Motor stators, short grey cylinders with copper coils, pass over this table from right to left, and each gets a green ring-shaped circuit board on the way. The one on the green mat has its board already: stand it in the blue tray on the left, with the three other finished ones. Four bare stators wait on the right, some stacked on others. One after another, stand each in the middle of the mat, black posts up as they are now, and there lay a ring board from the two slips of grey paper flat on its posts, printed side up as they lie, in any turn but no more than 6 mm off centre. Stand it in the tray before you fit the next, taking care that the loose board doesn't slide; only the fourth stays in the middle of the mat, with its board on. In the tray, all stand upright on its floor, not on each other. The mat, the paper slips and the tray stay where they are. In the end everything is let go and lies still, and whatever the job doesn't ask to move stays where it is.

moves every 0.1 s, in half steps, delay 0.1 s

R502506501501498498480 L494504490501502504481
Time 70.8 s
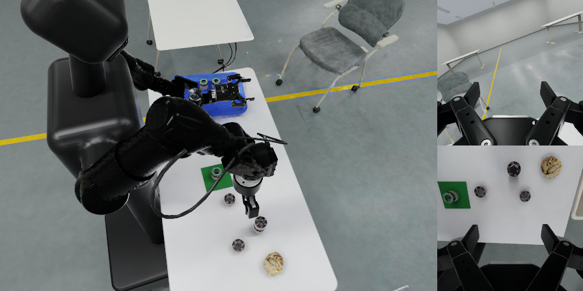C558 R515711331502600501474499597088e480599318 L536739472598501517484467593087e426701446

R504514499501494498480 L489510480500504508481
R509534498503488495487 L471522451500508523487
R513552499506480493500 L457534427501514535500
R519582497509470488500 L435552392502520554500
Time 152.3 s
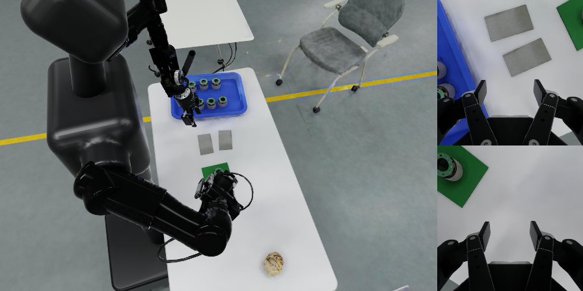C558 R505762349516597520422500563060e493659291 L474764449532595496519498598071e436652478

L608542679501430463500
L614542689502428461500
L616544696502426459500
L611540684502430461500
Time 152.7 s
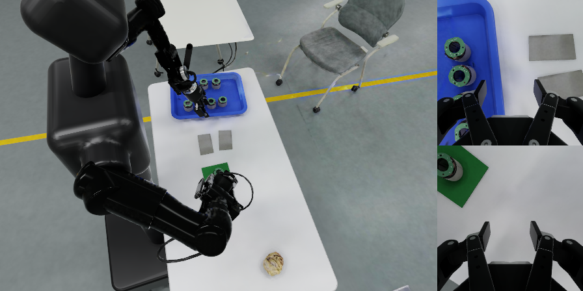C558 R505762349516597520422500563060e493659291 L484768465543590505495497600071e434656478

L603538674503434464500
L584530644502444469500
L568524619502454476500
L547518587501466482500
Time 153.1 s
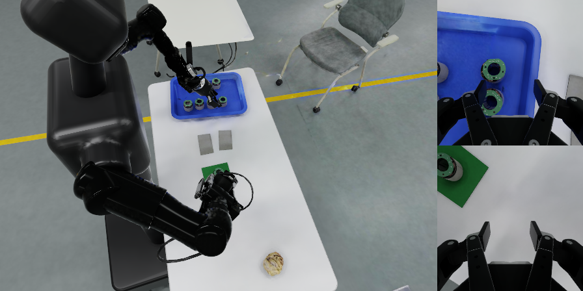C558 R505762349516597520422500563060e493659291 L496772484552584518471498596071e434665476

L533514562500474485500
L522510541500482492500
L514506524500488494500
L509504515499492496500
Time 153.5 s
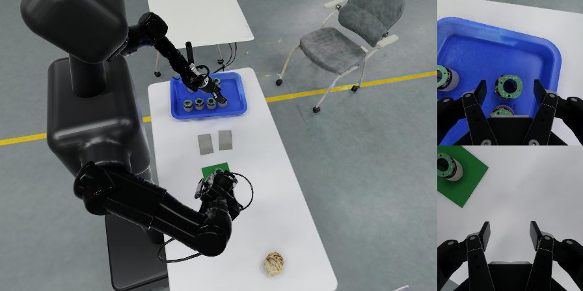C558 R505762349516597520422500563060e493659291 L501774492554580524460499592071e435669474

L504504507
L503504503
hold
hold
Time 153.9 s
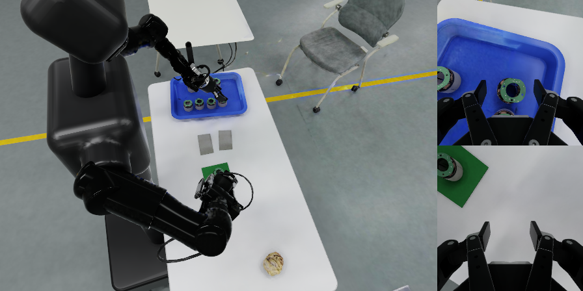C558 R505762349516597520422500563060e493659291 L502774494555580525458500591071e435670473

hold
hold
hold
hold
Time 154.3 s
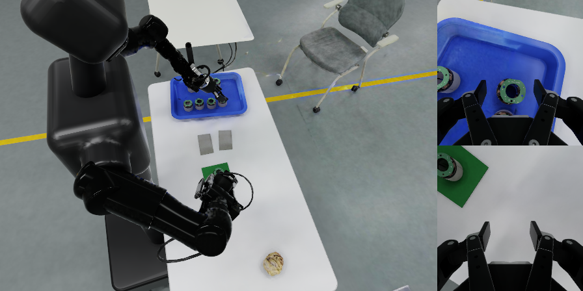C558 R505762349516597520422500563060e493659291 L502775494555580525457501590071e435672472

hold
L498510499
L498522499
L499538498
L501552498
L501554498
L501550498
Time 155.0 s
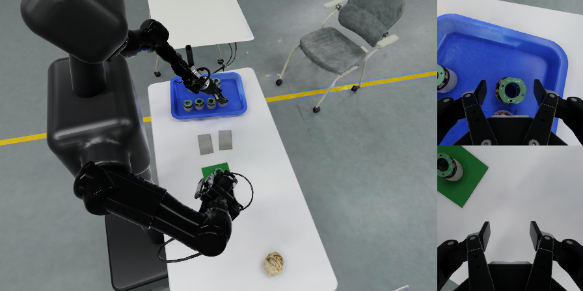C558 R505762349516597520422500563060e493659291 L502778494555579525458500591071e436674471

L499542498
L498532499
L498522499499502502495
L498514499499502502495
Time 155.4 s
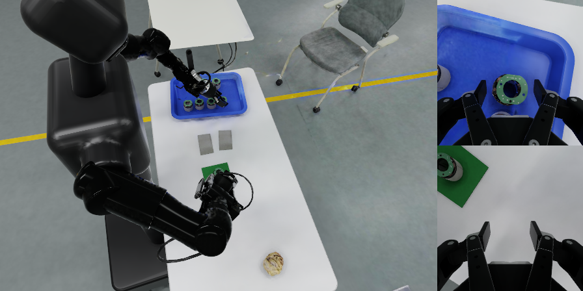C558 R505762349516597520422500563060e493659291 L502783493555579525458500591070e437679467

L498510499499500502491
L498506499500500500491
L498504499502500501491
L500502500500500500491
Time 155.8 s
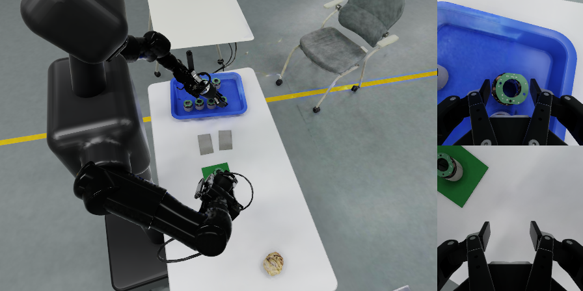C558 R505762349516597520422500563060e493659291 L502784493555580525458500591058e437681466

L500500500500500500491
L499500502500500500491
L500500500500500500491
L501500498500500500491
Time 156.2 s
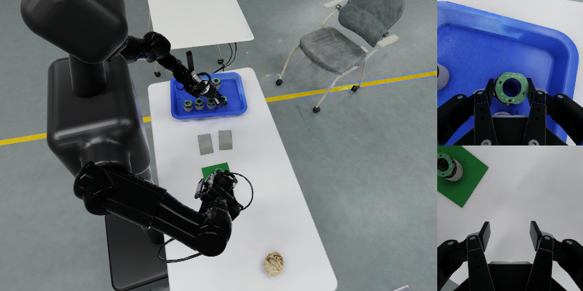C558 R505762349516597520422500563060e493659291 L502784494555580526458500591048e437681465

L501500496500500500491
L501500496500500500495
L501500496500500500495
L501500496500500500495
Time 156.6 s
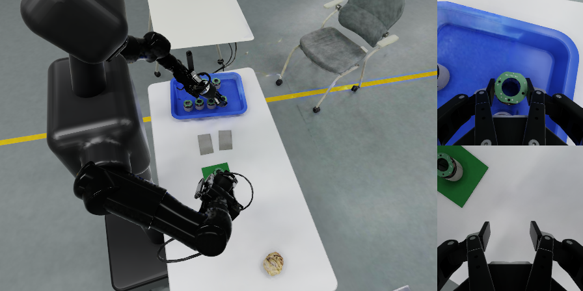C558 R505762349516597520422500563060e493659291 L502784494555580526458500591047e437681465

L501500496500500500505
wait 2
L501500496500502500525
L501500498500502500525
L500500500500500500518
